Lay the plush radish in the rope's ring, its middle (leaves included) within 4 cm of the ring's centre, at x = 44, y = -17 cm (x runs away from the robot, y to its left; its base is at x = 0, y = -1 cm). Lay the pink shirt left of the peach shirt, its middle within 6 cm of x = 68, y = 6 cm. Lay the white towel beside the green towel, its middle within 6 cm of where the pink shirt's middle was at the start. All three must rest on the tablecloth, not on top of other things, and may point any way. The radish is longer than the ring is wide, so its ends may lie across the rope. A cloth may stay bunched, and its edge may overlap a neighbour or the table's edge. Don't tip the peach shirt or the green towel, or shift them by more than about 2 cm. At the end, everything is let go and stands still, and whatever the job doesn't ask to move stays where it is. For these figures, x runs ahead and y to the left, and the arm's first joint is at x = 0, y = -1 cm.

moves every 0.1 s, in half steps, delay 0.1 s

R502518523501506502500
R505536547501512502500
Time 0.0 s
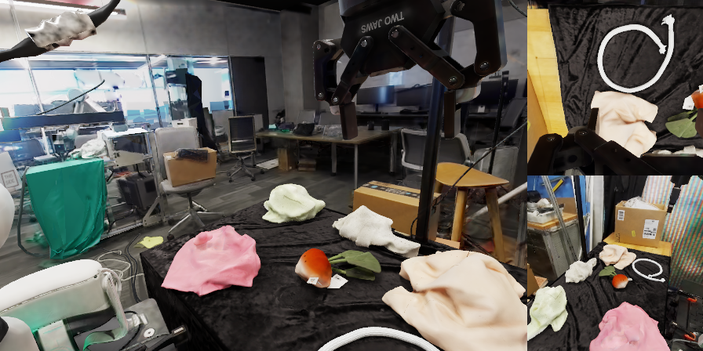C516 R532514314511599500432508573088e409444280

R506548564502516504500
R508558581502518504500
R510562584503520505500
R509560582503520505500
R509560582504522505470
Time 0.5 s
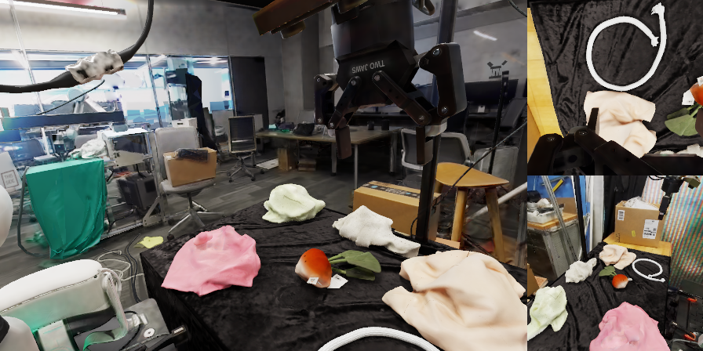C516 R533524326509600498439507579088e415442285

R511560583504522505470
R510558580504522505472
R509558582504522505482
R510558584504522505490
R510554582503522505500
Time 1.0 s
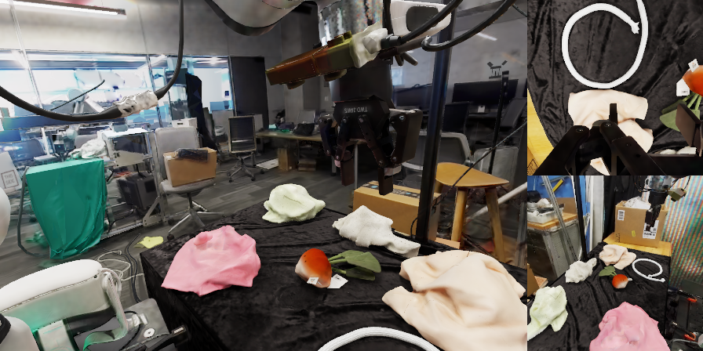C516 R534535340507600499448505586057e424441291

R511554583503522505500
R515554586503522505500
R517552585503522505500
R518554587503522505500
R518556587503522505500
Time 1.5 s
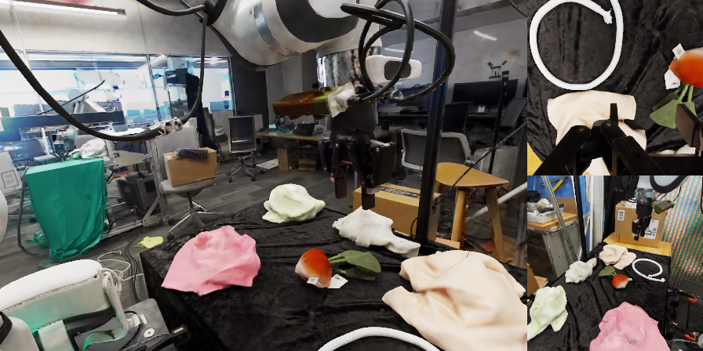C516 R535546353504600498458503591057e433442298

R517554585504522505500
R516556588504522505500
R516556588503524505500
R515554586503522505500
R517558585503520505500
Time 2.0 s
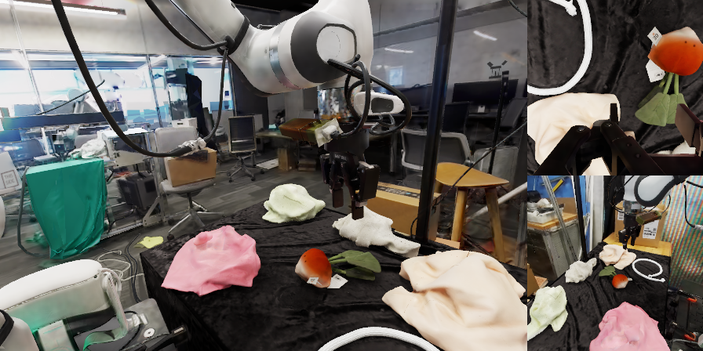C516 R536557367502600499469502595057e443444306

R517562581503518505500
R516562574503518505500
R513548558502514504500
R511544546504510503500
R510538535503508501500
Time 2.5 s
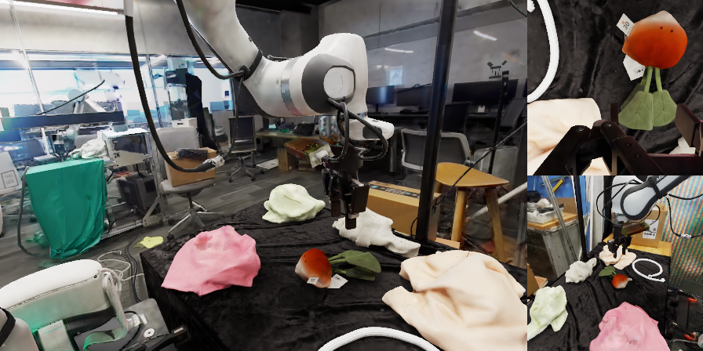C516 R537567377500600499476501597057e451448314

R509534527503506501500
R505530524
R504526522
R503520521
R503518521
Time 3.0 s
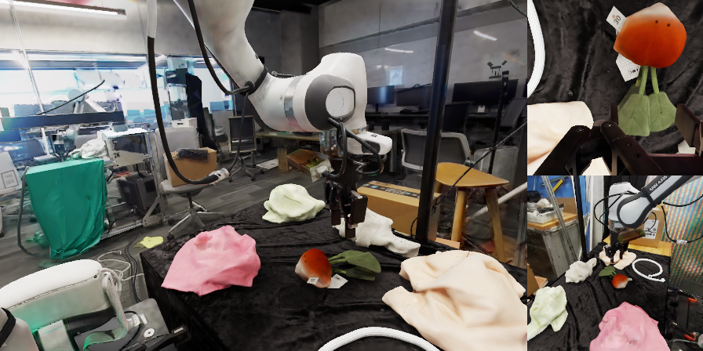C516 R538574380500600499477501597057e455450317

R503516521
R502516519
R504514518
R503510516
R502504514
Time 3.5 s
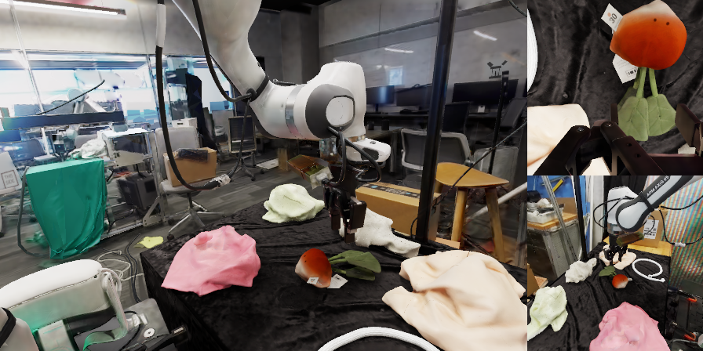C516 R538577381500600499477501597057e457451318

R502500514
R502498513
R502498513
R502498513
R501500511
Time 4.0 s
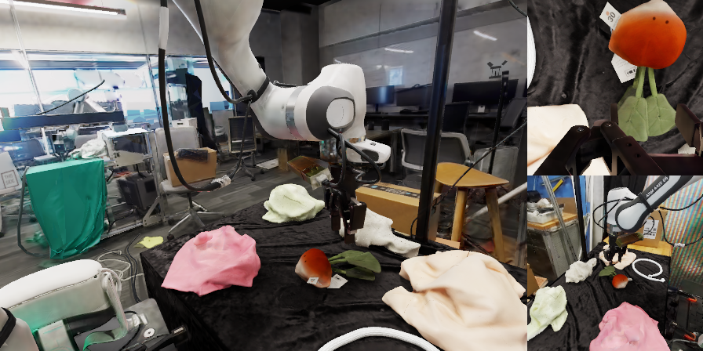C516 R538577381500600500477501597057e457451319

R502500508
R500500504
hold
hold
hold
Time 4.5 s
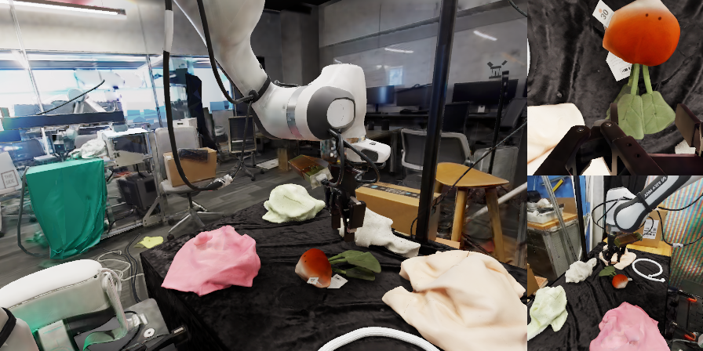C516 R539577383500600500479500598057e458452320

hold
R493528499499496503500
R485556501499492503500
R486562502500492500500
R490572503500492500500
R493568499502492499500
R496558497501492497500
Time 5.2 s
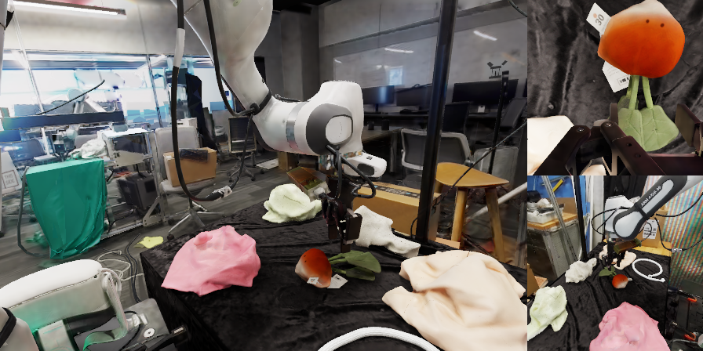C516 R537586384498600499478500597057e461454322

R498548496501492497500
R500540496501492497500
R499532494501492497500
R501526493501492497500
R502518495503492496500
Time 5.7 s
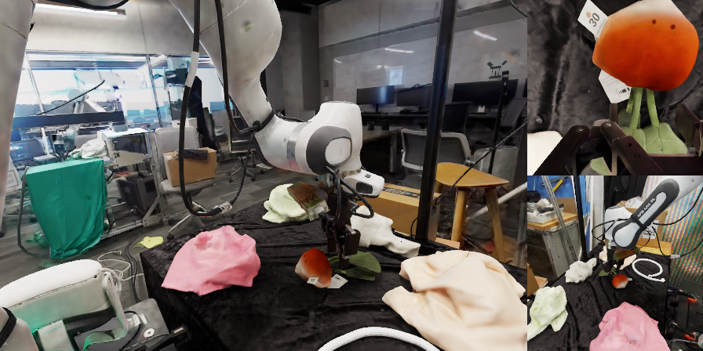C516 R536595384498600499477500597057e464458325

R502516495503494496500
R501516493501494497500
R501518493501494497500
R501520493501494497500
R501516493501494497500
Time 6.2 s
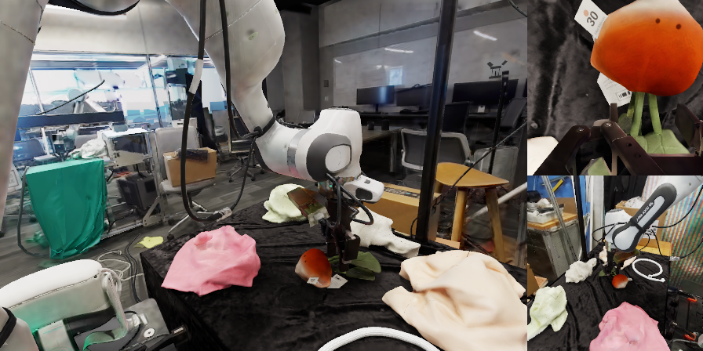C516 R536597384498600500477500597057e466459326

R501510493501494497500
R502504495501494497500
R504502494503494496500
R504500494503494496460
R501502493501494497460
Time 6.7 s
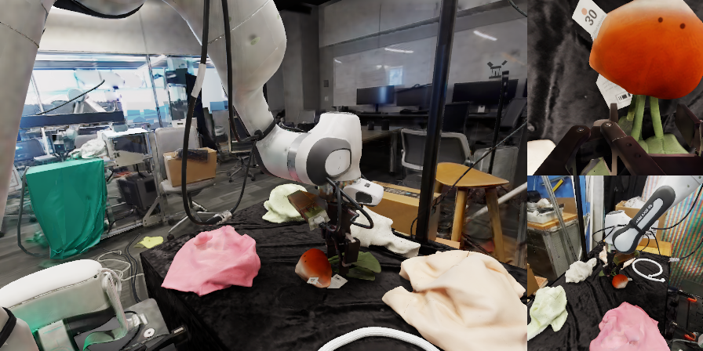C516 R537599384498600500476500597055e466459327

R500502491499496498460
R498500492499498498460
R499498494499498498465
R500496496499498498474
R498496496500500500478
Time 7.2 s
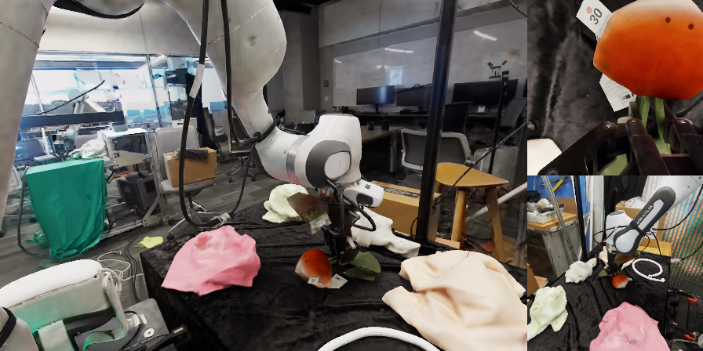C516 R537600383499600500475499597022e466459327

R498496496500500500479
R498496496500500500479
R498496496
R499496498
hold
hold
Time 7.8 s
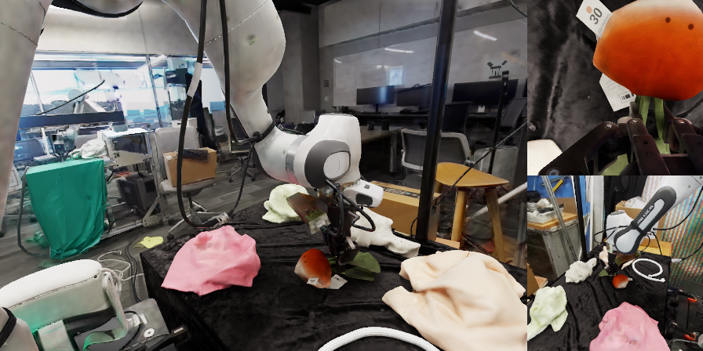C516 R536599383499600500474499597021e466459326

hold
hold
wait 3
R500464500
R500426500
R500388482
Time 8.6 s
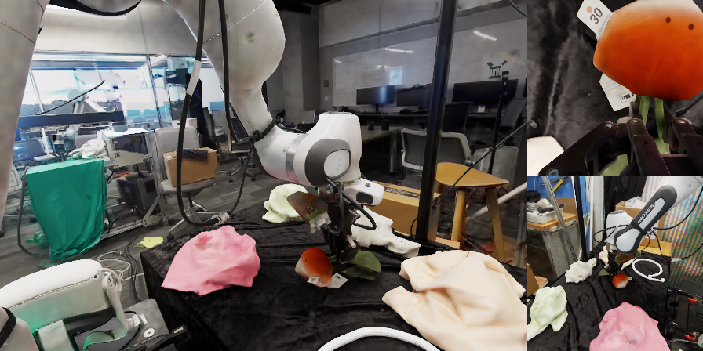C516 R537597383500600501474499597021e464457324

R499362465498504501490
R500378440498520501490
R498404421499534503490
R493448435499532503490
R491476431500538504490
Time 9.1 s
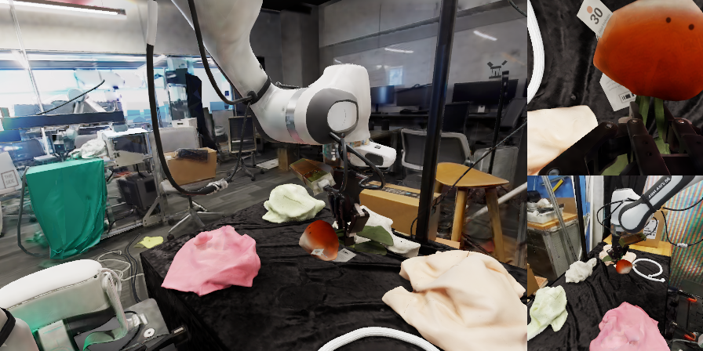C516 R540576374501600500484500599021e456450316

R490492429500546504490
R491500444500540504490
R494500436502542504490
R496498431502546504490
R496498446503540501490
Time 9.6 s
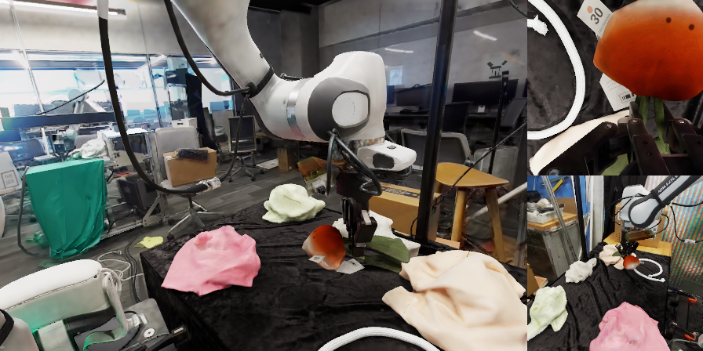C516 R540575362500600499503501600021e452447311

R498498441503544501490
R500498436504548500490
R501498451504540500490
R503498441504544500490
R504498436504548500490
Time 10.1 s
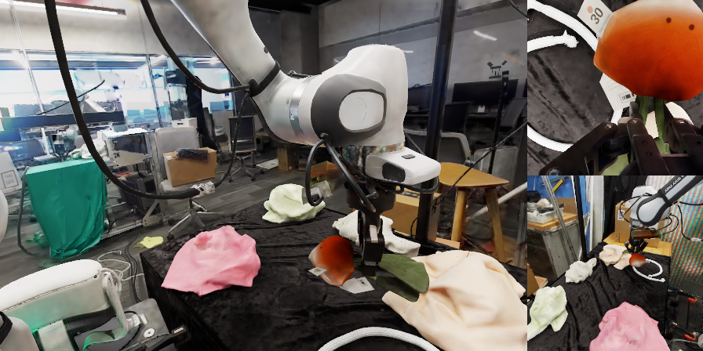C516 R541575347500600498528502596021e450446307

R503498452504540500490
R503500443504544498490
R505500437504548498490
R503500452504540498490
R506506444504542498490
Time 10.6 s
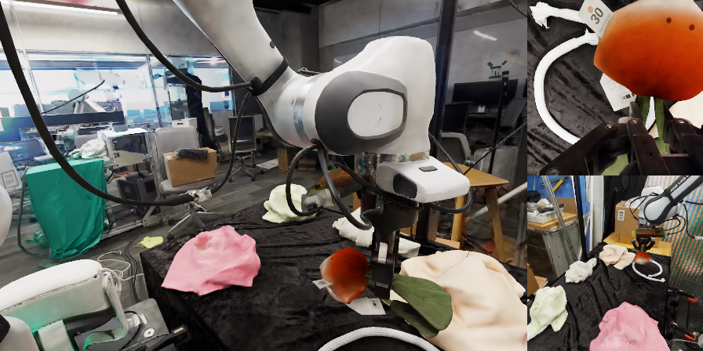C516 R542576334499600499551502586021e449445304

R507512437504548498490
R506512453504540498490
R508530452504532498490
R507544454504526498490
R508546465504520500490
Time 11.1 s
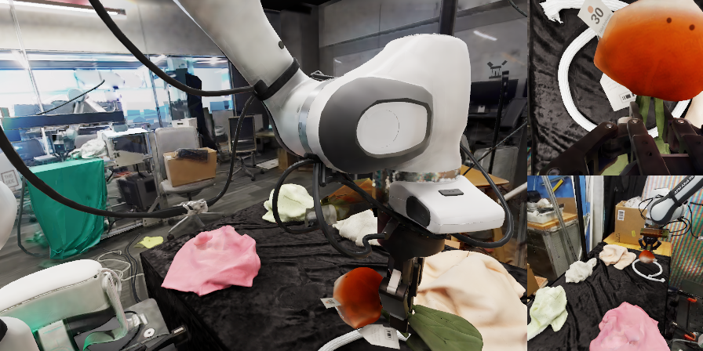C516 R543578323500600499565501576021e449445302

R508558476503516501490
R512562488503512501490
R513560496503508501490
R513556500503506501490
R513550500
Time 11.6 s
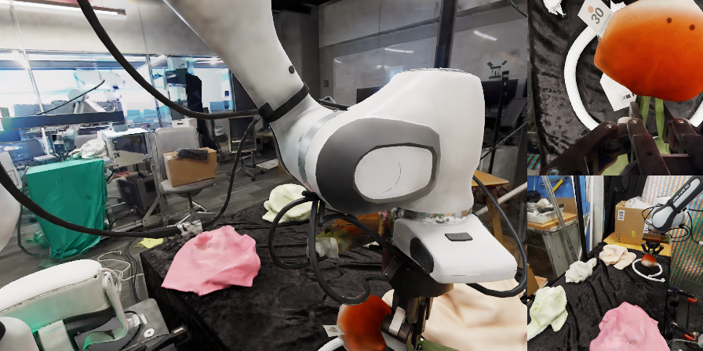C516 R542587317500600499570501572021e453446302

R514542502
R513536505
R513526505
R512524507
R512524507
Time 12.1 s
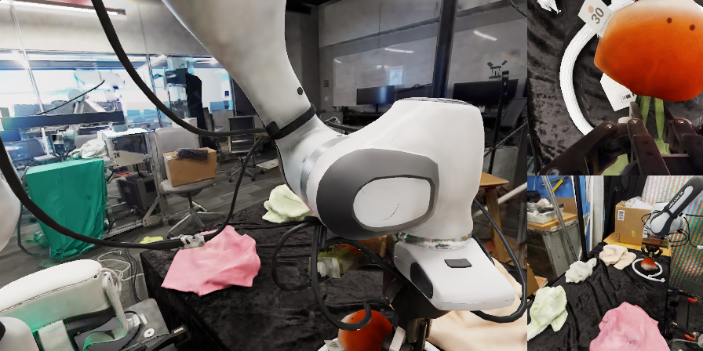C516 R542593317499600499570501571020e458448304

R512526507
R512528507
R512524507
R513518509
R513512509
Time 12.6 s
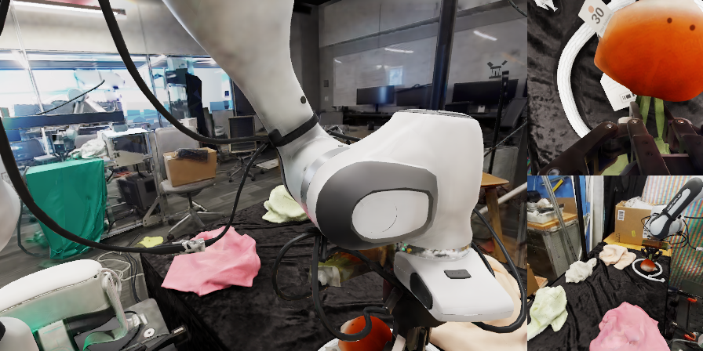C516 R542595316499600499570501571020e459449305

R513510509
R513508509504502498537
R513508509504502498537
R511508508504502498536
R509506505502502499527
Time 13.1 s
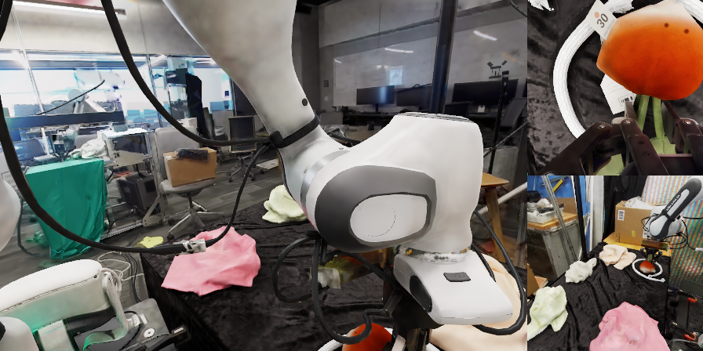C516 R543596317500600500571500571038e460450306

R508504503500500500519
R504502500500500500510
hold
hold
hold
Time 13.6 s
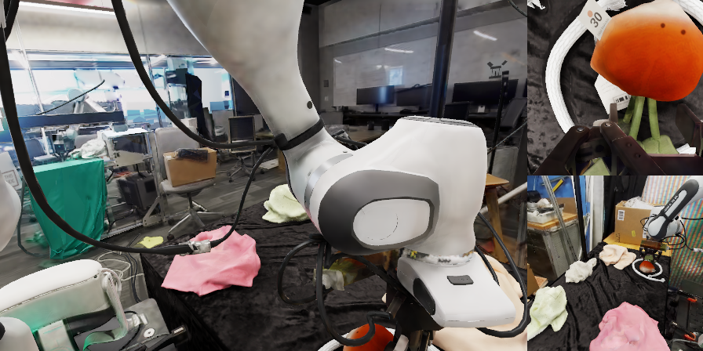C516 R544597318500600500571500571057e461450306

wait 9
R498452501
R498408501
R488366508
R479342512498496501500
R459362524496482502500
R444392536496468500500
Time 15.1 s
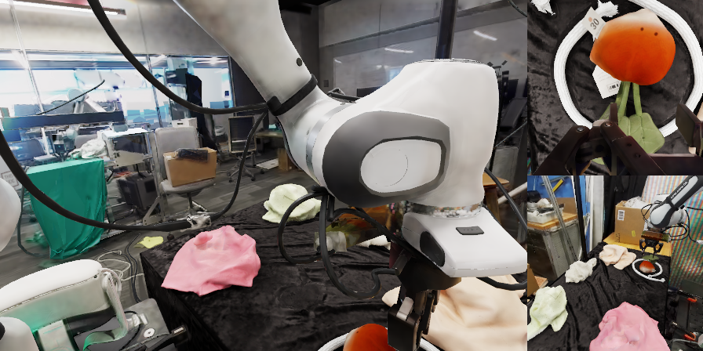C516 R544578320501600503568498573057e450445301

R429436550494456501500
R419470557494450501500
R415492559495446503500
R415500559495444503500
R419500557494444501531
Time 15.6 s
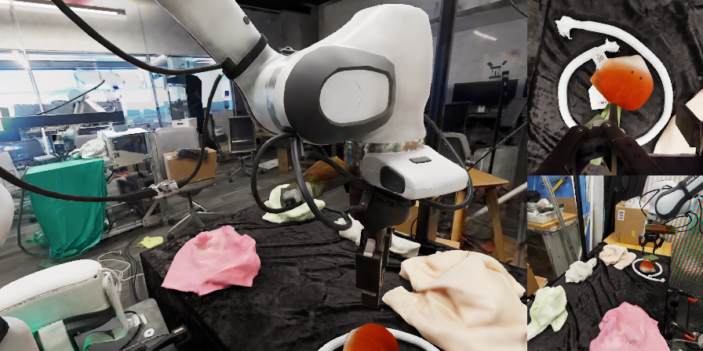C516 R533570333500600503544498590057e438442297

R420498556496444500531
R420498556495444498528
R422498555496442497519
R423498557496442497510
R426498558496442497500
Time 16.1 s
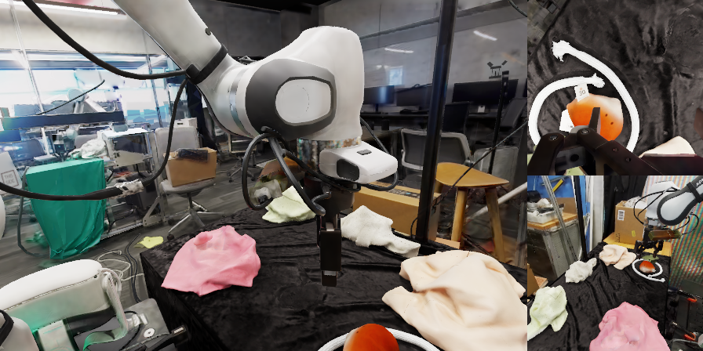C516 R520571345499600502513498599087e433441297

R429498559496444497500
R429498559498444496500
R429500559498444496500
R429500561498444496500
R430500563498444496500
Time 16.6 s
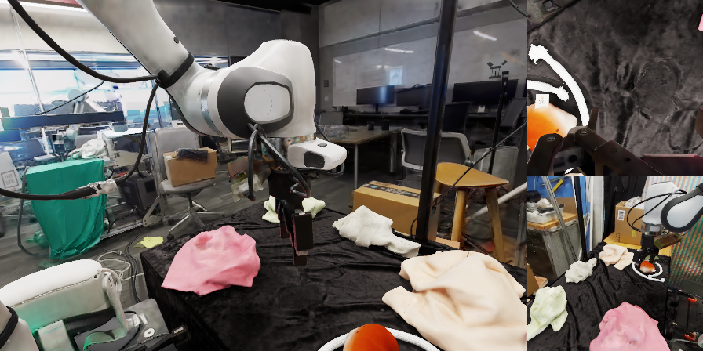C516 R506571359498600501474499597088e429441296

R431500564500444496500
R431500564501444497500
R431502564501444497500
R429502565501444497500
R430502567502444499500
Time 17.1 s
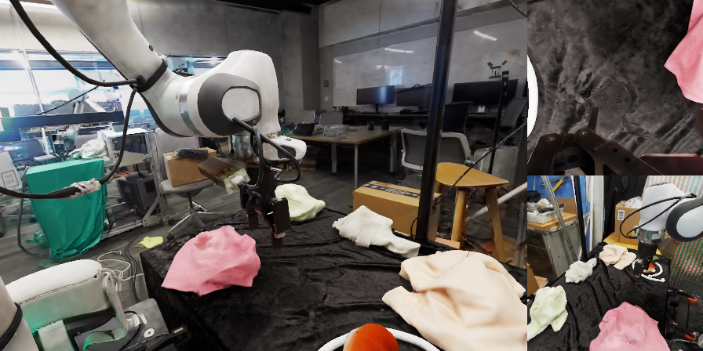C516 R493571371499600500441500581088e428441297

R429502570502446499500
R432504571502446499500
R434504574500446500500
R435506578500446500500
R436506580501446502500
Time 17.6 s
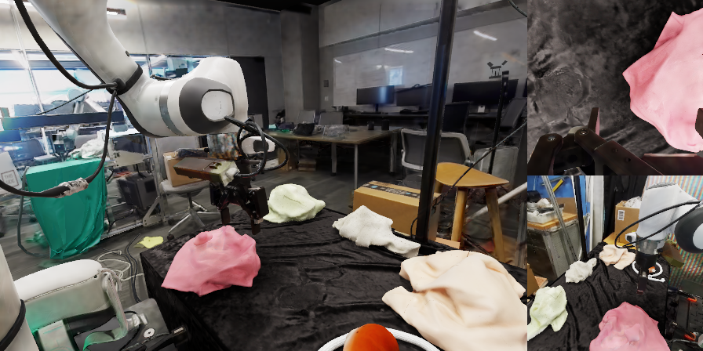C516 R481570382500600500419500559088e427441298

R435508582501446502500
R436508584501446502500
R436510584500444500500
R438510583500446500500
R443510579498450501500
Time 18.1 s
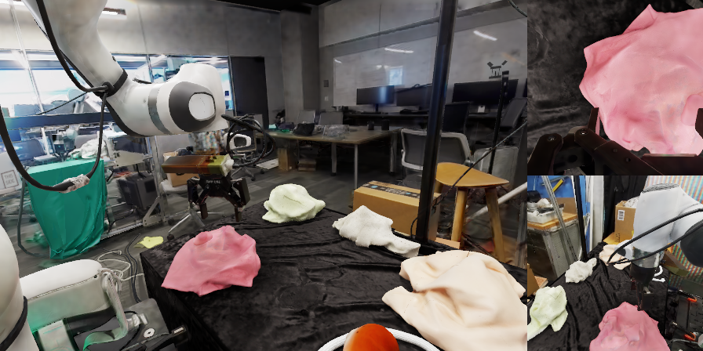C516 R468571395500600500404500527088e428441303

R458508565498462501500
R467508556498474501500
R472508547498484501500
R475506541498490501500
R477506535498492501500
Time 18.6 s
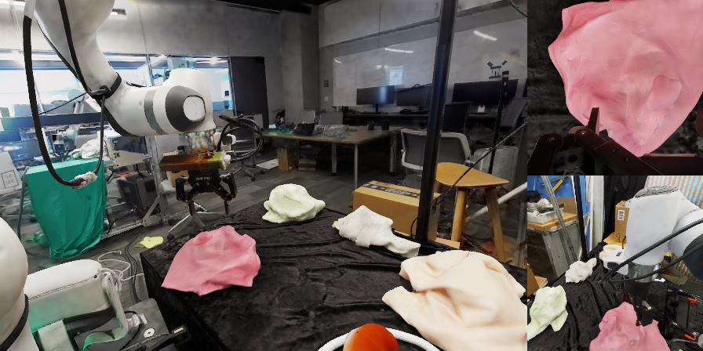C516 R459571405500600500400500506088e429442309

R480506532498494501500
R483504528
R485504525497496499500
R484504523
R484504523
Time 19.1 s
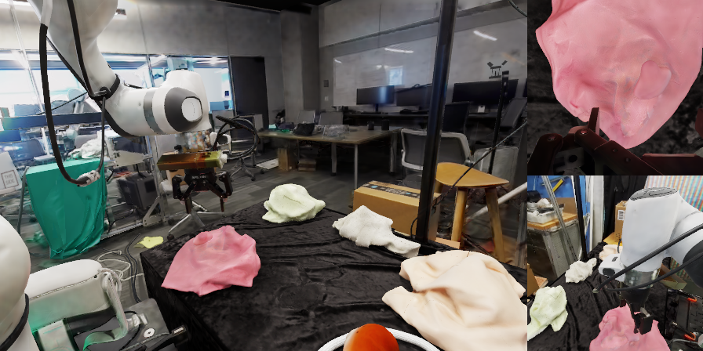C516 R456571409499600501400499503088e430443311

R487504519497498499500
R492504515
R496504511
R499504507
R499504507
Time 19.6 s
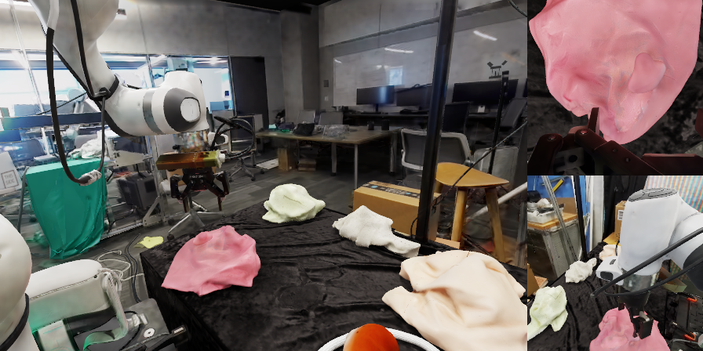C516 R454572411499600501400499501088e430443313

R500504504
hold
hold
R504500500
R504498498
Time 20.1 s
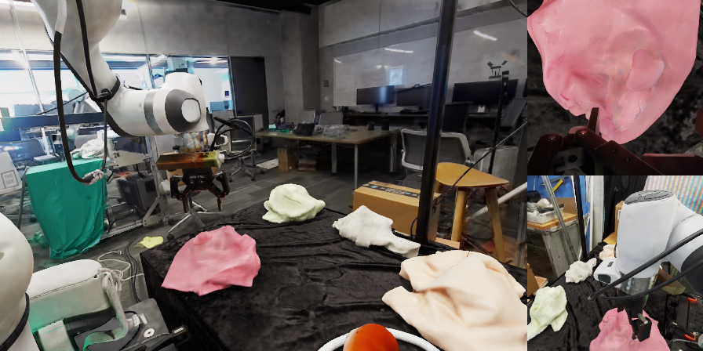C516 R454572412499600500400499501088e431443314

hold
hold
hold
R501528497
R500558496
R501568497
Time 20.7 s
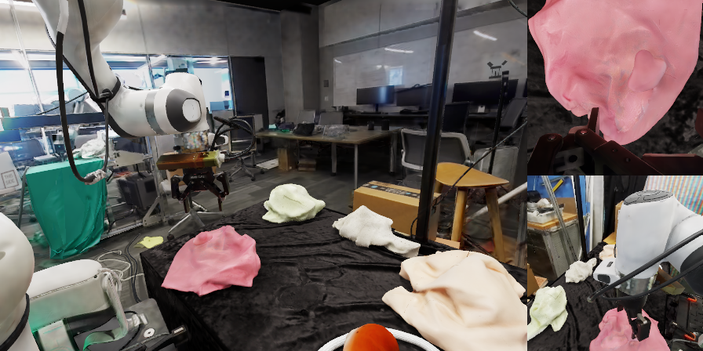C516 R454574411500600499400500502088e431444316

R500580500
R500578500
R501568502
R501560502
R499548503
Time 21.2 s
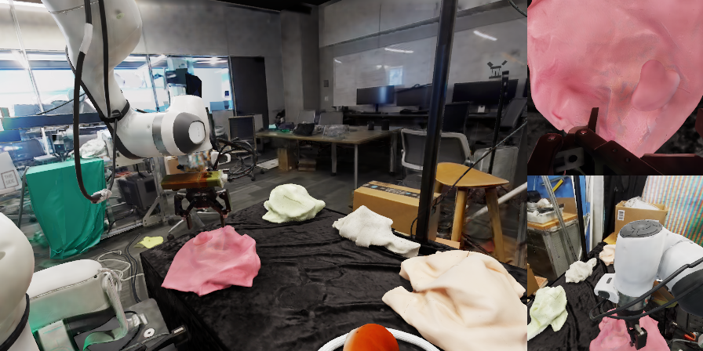C516 R454585411500600498400500502088e434446322

R499540503
R498532501
R500522500
R500520500
R500518500
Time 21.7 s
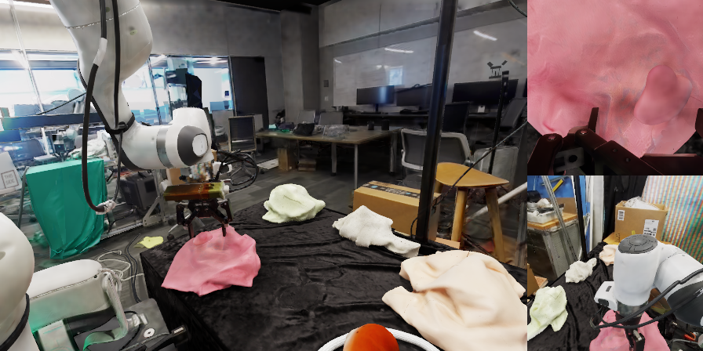C516 R454592411499600497400499502088e436448327

R500522500
R498524501
R498520501
R498514501
R498508501
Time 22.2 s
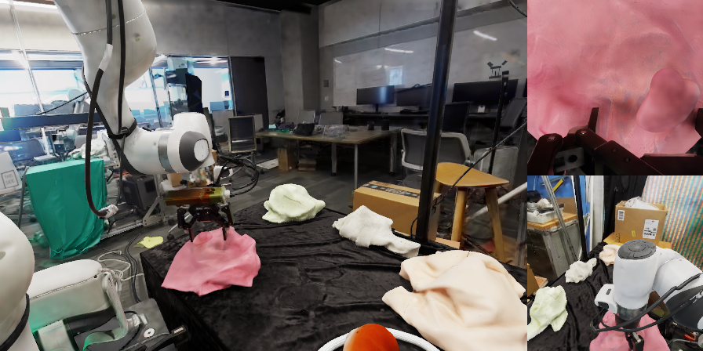C516 R454595411499600497400499502088e437449329

R498504501
hold
R498502496502500499460
R500500496502500499460
R501500497500500500460
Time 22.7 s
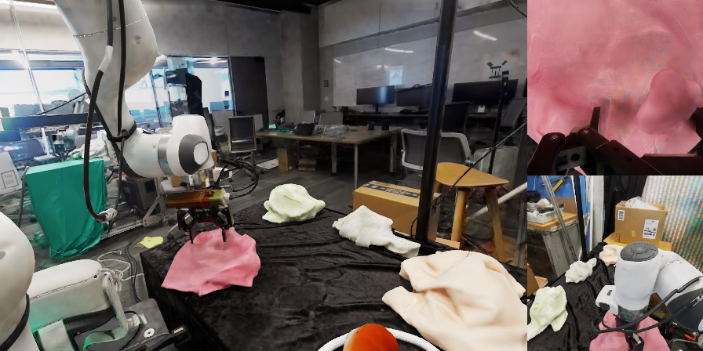C516 R454595412500600499400500502080e438450329

R501498497500500500460
R502498495500500500460
R502500495500500500460
R502500495500502500460
R500500496500500500460
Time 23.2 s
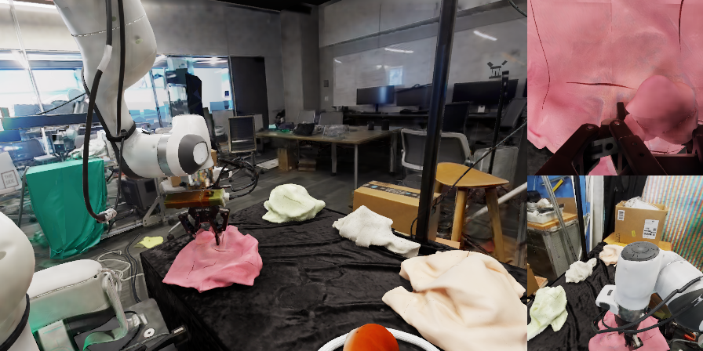C516 R454595412500600500400500502045e437449329

R500500496498500501460
R501500497498500501460
hold
hold
hold
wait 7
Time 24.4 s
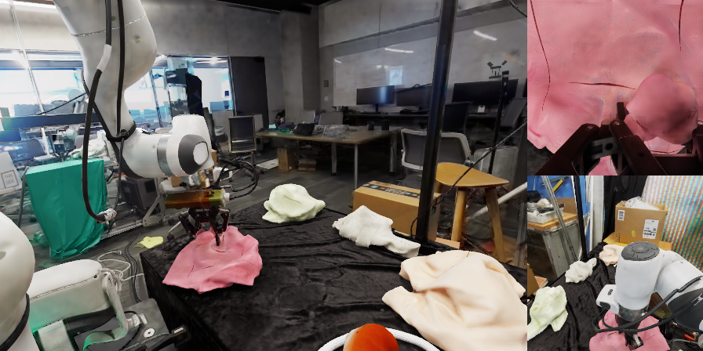C516 R455595411500600500400500502045e437449329

hold
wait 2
R524498491500512500490
R548498479500522500490
R572496465500534500490
R585496455503540501490
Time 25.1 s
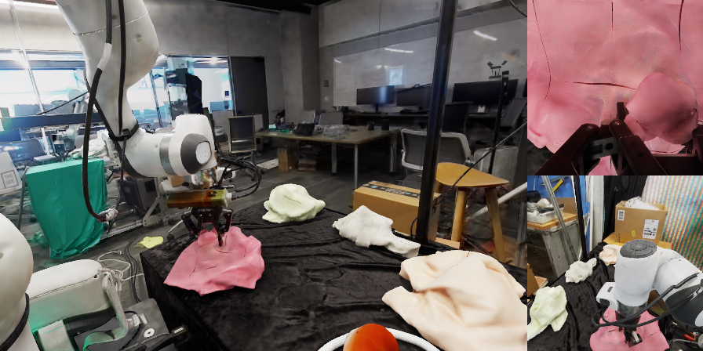C516 R460595409500600499400500508045e438449328

R576496455503538501490
R569496449502538499490
R566496448502540499490
R559498452504538498490
R561498446504540500490
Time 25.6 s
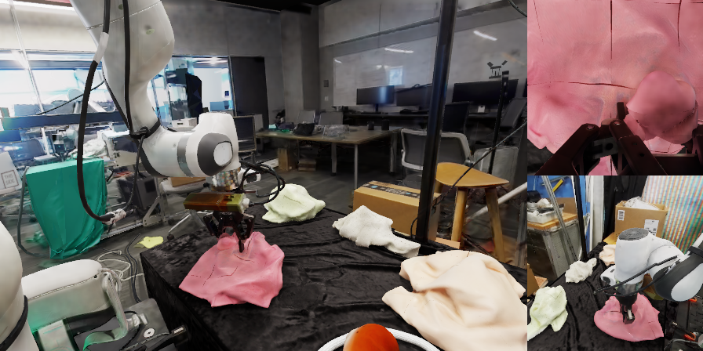C516 R474595401500600498404500528045e441448325

R563498441504540500490
R563498441504540498490
R563498436505538497490
R558498436505538497490
R551498440505536497490
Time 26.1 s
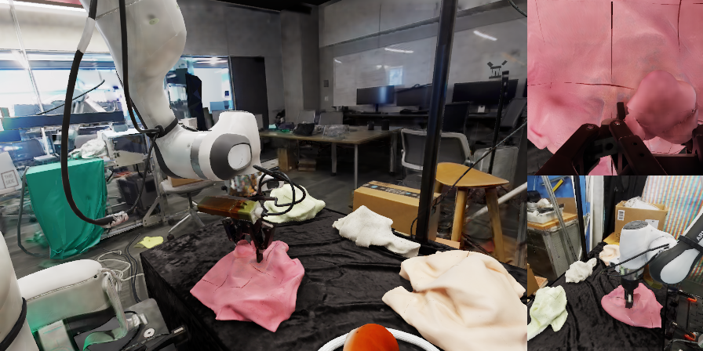C516 R486595390499600497413500548045e443447321

R534498459505526497490
R526498467505522497490
R520498473505520497490
R521498474505520497490
R521498474507518497490
